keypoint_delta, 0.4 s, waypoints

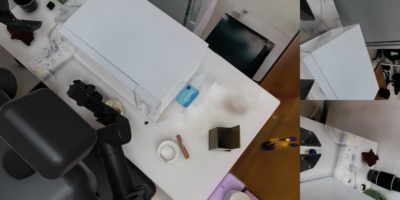R -300 1043 346, -62 53 57, 60 -15 79, 16. L -347 776 509, 76 60 26, 33 -2 -94, 108. Camera 1124, 0 97 26, 100 0 0

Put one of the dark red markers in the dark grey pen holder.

R501474500507498510492502489
